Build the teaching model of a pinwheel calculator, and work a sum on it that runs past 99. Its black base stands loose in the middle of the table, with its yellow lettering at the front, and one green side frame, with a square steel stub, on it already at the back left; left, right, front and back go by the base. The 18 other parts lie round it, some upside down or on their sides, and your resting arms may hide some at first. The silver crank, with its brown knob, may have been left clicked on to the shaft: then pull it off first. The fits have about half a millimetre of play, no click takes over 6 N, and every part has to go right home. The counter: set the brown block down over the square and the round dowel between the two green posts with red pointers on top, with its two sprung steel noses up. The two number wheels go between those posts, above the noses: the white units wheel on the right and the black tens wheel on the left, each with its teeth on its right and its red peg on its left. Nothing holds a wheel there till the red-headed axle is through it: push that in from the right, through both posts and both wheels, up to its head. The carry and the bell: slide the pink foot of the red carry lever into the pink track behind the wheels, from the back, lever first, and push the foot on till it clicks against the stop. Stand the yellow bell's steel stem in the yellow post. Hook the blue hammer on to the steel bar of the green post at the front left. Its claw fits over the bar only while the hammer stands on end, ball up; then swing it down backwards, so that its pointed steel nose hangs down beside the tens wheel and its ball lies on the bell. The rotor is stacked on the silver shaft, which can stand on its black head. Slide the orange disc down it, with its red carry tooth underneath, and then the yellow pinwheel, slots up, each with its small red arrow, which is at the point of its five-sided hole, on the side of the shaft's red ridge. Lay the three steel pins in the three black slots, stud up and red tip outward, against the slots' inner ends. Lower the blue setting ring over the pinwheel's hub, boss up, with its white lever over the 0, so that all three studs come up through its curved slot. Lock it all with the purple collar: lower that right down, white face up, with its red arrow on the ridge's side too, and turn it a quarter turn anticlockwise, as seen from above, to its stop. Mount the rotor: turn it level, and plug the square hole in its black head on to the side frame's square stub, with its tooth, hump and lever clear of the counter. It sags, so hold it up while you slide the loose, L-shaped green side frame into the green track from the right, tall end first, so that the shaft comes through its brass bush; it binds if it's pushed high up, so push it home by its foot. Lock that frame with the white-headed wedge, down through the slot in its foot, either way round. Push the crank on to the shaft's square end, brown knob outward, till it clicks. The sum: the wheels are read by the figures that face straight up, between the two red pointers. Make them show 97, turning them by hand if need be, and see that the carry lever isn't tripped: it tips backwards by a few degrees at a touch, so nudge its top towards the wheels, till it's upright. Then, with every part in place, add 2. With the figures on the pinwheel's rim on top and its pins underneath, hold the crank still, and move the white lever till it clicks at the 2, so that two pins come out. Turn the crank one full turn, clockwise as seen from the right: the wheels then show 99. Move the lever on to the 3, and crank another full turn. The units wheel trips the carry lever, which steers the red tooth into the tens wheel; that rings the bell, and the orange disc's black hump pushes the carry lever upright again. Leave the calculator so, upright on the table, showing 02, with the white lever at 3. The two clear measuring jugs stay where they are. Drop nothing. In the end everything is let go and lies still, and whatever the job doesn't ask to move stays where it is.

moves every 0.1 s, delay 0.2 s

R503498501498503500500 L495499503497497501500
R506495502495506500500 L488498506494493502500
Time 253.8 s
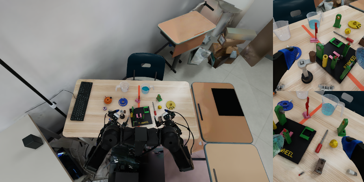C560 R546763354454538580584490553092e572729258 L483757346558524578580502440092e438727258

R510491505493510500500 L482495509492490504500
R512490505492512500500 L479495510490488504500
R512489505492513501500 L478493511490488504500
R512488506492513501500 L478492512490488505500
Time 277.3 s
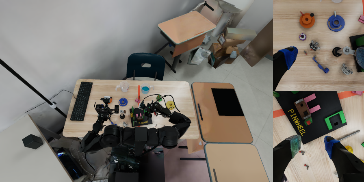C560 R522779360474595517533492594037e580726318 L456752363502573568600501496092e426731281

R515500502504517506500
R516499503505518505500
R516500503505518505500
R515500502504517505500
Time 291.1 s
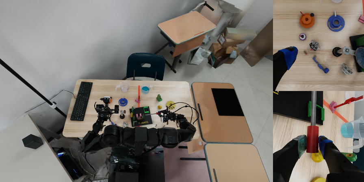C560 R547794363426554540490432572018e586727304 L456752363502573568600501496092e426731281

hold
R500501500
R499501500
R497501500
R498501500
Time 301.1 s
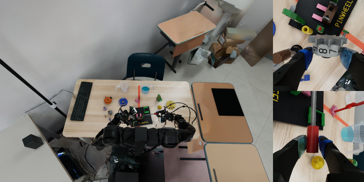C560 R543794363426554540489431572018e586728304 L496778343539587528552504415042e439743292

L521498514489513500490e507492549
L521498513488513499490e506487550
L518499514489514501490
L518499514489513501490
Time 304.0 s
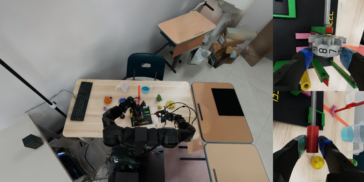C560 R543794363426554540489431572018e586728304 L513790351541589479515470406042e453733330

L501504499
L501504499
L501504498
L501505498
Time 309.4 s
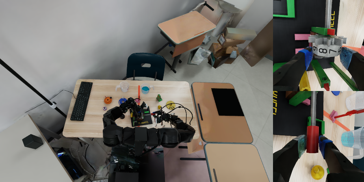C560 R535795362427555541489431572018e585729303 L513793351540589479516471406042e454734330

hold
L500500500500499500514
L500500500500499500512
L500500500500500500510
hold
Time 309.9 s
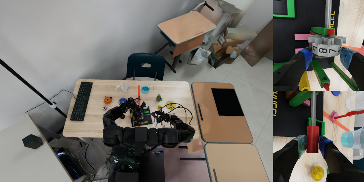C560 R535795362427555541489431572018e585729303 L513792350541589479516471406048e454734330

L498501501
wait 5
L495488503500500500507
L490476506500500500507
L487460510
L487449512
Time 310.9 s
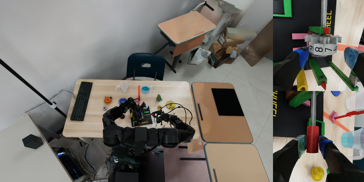C560 R535795362427555542489431572018e585729303 L512790350540589477515469406057e453733330

L478452511506497500500
L466460509510494501500e460474494
L460478504510492503500e458477486
L461492501510492504500
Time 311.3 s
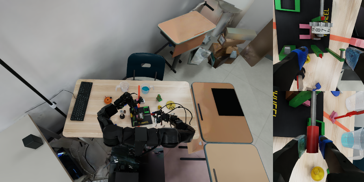C560 R535795362427555542489431572018e585729303 L505773353541589482519473406059e444727331

L465498498509493503500
L466499497508492502500
L463499499509491502500
L465500498508492502500
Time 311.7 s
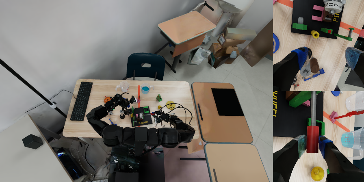C560 R535795362427555541489431572018e585729303 L491770354539592499531486406059e429721323

L465501498508492503500
L464500498509491503500
L465500497508491503500
L465501497508492503500
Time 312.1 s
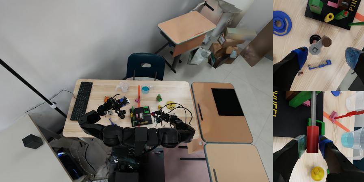C560 R535795362427555541489431572018e585729303 L477771355536592516542499409059e420715312

L464500498509492502500
L463501497508491503500
L463502497507491503500
L464503497508492503500
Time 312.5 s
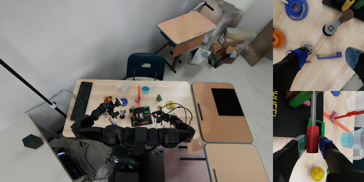C560 R535795362427555541489431572018e585729303 L464771356530590532553512416059e415707302

L463504497507492504500
L468515497505492503500
L471525500505493503500
L474528498504494502500
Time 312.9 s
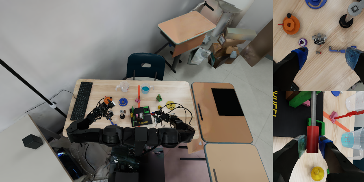C560 R535795362427555541489431572018e585729303 L451772357524585547562524425059e413700296

L486532499502496501500
L494537501
L501536502
L499524501
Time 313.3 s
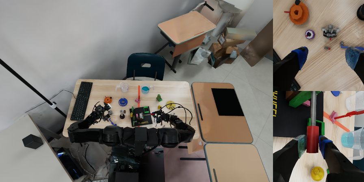C560 R535795362427555541489431572018e585729303 L443783358518583553567530432059e413703297

L499519501
L499518502
L500519501
L500515500e505515500
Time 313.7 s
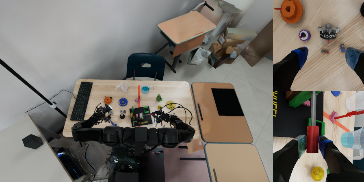C560 R535795362427555541489431572018e585729303 L443793359518583553567529432059e415710299

L499512500e504512499
L499510501
L499509501
L500508501
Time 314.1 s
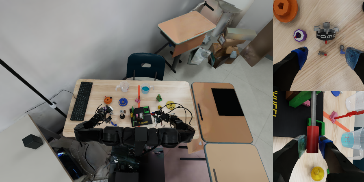C560 R535795362427555541489431572018e585729303 L443799359518583553567529432059e417715300

L500508500
L500508500
L500505500
L500502499
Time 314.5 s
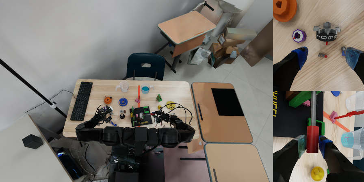C560 R535795362427555541489431572018e585729303 L443801360518583553567529432059e418717301

hold
hold
L500504501
L501506502501501499500
L502507502
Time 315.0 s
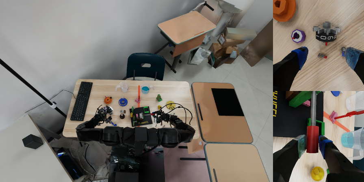C560 R535795362427555541489431572018e585729303 L443802360517583553567529432059e418718301

L500508502502500499500
L501508503
L500508502501500499500
L500505501
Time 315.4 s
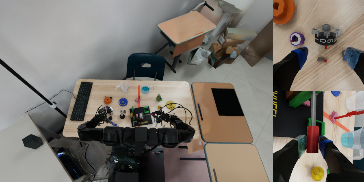C560 R535795362427555541489431572018e585729303 L444805362520581555567530432059e419721302

L499505501
L501506502
L502507503
L502507504
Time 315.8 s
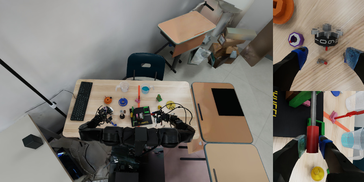C560 R535795362427555541489431572018e585729303 L444807362520580556568530433059e420722302

L501506505501501500500
L501505505
L500505505
L501505506
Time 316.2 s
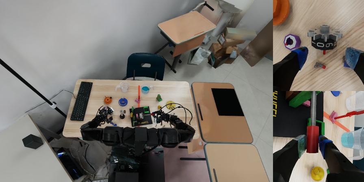C560 R534795362427555541489431572018e585729303 L445810363521580556567529432059e422725303

L502505506
L502505505
L501502503
hold
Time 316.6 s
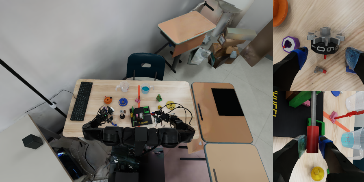C560 R534795362427555541489431572018e585729303 L445812365521580556567529432059e424727305

hold
hold
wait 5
L499500500500500500460
L500500500500500500460
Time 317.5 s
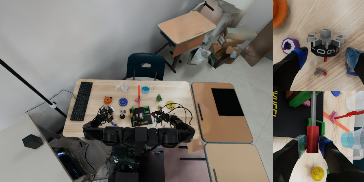C560 R534795362427555541489431572018e585729303 L446812365521580556567530432059e424728305

L500500500500500500460
L500500500500500500460
L500500500500499500460
L500500500500499500460
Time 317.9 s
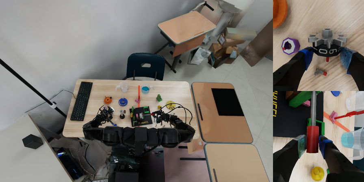C560 R534795362427555541489431572018e585729303 L445812365521580556567530432042e424727305

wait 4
L500486500
L500472499
L499453499
L500443498
L501439497
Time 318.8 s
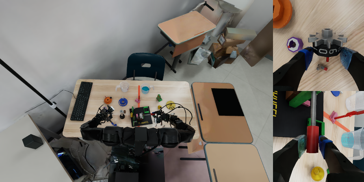C560 R534795362427555541489431572018e585729303 L445806364520581555567529432042e421722303

L502439496
L505440496500503499490
L508439496500504499490
L521455497497507500490
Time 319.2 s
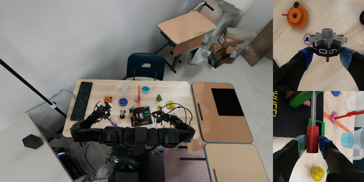C560 R534795362427555541489431572018e585729303 L444783362520582554568528432042e414707298

L531472498493510500490
L535481499493509498490
L534487501493509499490
L537493500491511499490
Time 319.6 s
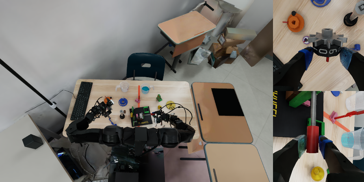C560 R534795362427555541489431572018e585729303 L451769358523587544561522424042e413700296

L535495502493509498490
L533495502493509498490e511528521
L536496500491510499490e515529526
L534496502493508497490
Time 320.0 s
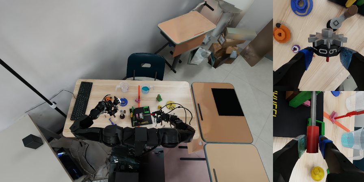C560 R534795362427555541489431572018e585729303 L463766356527592528551511414042e415709303

L532497500492509498490
L533498499490509500490
L533497500492509499490
L533497500492509499490
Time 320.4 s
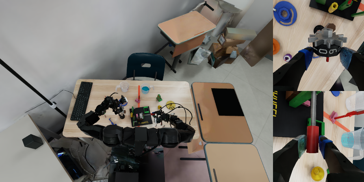C560 R534795362427555541489431572018e585729303 L475765354530595511540498408042e421717313

L533498499490509500490e521497532
L532498499492508499490e518492529
L528501500493508500490
L532504498490509500490
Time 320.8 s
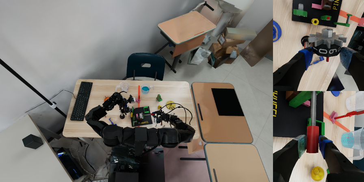C560 R534795362427555541489431572018e585729303 L488764352531595494527485405042e430721325

L532504497490509500490
L524515497494505500490e520499515
L517526497497503500490e515504507
L511530495497503501490
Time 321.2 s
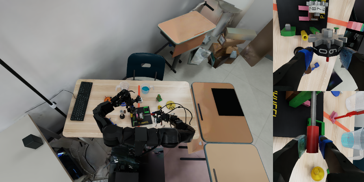C560 R534795362427555541489431572018e585729303 L499765351529593479516473405042e440721333

L509520496497502499490
L505518497
L502518499
L502517497
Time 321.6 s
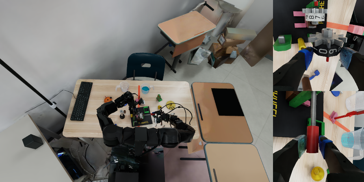C560 R534795362427555541489431572018e585729303 L502774350528593475514471405042e445723335

L502515497
L502512498
L502507498
L502506499
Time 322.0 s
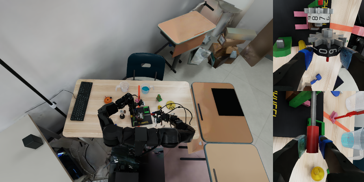C560 R534795362427555541489431572018e585729303 L503780350528593475514471405042e446725334

L502507500
L501508499
L501508499
L501507499
